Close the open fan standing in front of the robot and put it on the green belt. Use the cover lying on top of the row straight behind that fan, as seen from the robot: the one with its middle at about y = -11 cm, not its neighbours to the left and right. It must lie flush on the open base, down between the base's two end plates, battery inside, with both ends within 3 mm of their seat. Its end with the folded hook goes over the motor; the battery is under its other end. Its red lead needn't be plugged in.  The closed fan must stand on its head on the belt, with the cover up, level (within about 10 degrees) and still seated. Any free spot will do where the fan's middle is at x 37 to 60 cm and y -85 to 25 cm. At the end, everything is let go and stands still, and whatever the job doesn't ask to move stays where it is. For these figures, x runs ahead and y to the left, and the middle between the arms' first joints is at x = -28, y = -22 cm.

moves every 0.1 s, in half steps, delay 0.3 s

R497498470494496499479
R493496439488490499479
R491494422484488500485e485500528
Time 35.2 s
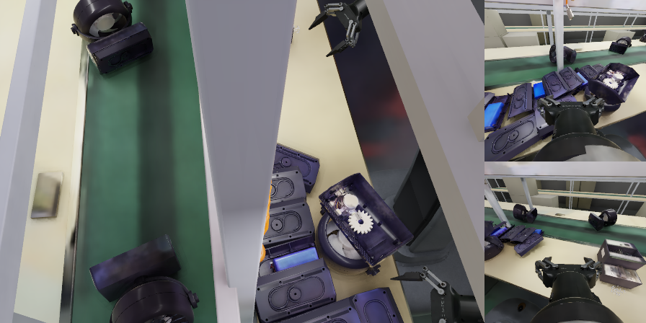C562 R546704451426561471462498593102e694666461 L571713277425565513514496599102e716657295

R494496447490492501500e490488531
R498500449490490499500
R495498435486488498500
R492496427484488498500
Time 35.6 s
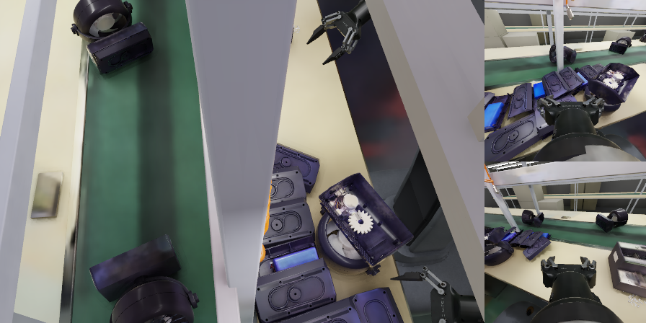C562 R545703440428558462457506590082e692667463 L571713277425565513514496599102e716657295

R496498449488492497500e480496536
R496498449488492497500e475492545
R499502437487488494500
R496500425483486494500
